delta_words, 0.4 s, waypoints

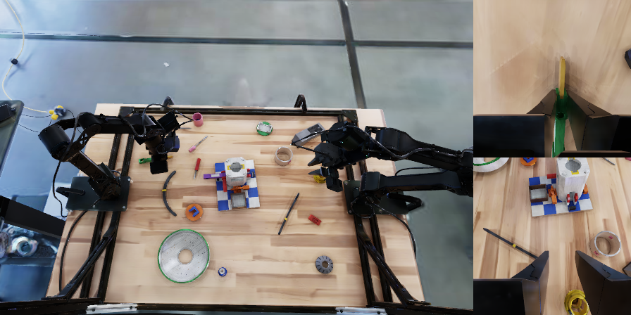R 244 822 345, -60 80 0, 3 2 100, 25. L -284 1008 469, 1 100 1, 17 1 -99, 10. Camera 1024, 1 91 42, 100 -1 0

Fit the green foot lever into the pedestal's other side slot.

R left 16 down 5 away 6 tipnear 4 cw 9 tipleft 7 open 9 L right 10 up 39 near 2 tipnear 1 ccw 3 tipright 2 close 10
